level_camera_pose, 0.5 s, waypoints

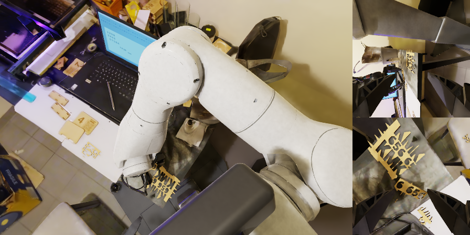R -117 803 79, 0 100 0, -96 0 -29, 76. L -135 782 -131, 49 43 76, -23 90 -36, 88. Camera 848, 0 95 32, 100 0 0
R471701270500600500404500471076 L466696217549543576477590464088

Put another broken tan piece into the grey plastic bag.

R493658279500600499400500503061
